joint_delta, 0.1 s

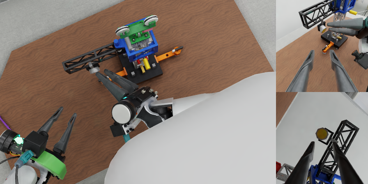R joints -43 -14 76 8 -75 18 43, 313 41 153, 90 42 -9, -17 56 81, 30. L joints -66 70 -101 -16 -63 -2 -24, 270 141 183, 59 -76 -26, -79 -61 0, 26. Camera 151 45 817, 15 -8 -99, -45 -89 0

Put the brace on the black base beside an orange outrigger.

R505494502487498507507501 L500500500500500500500499
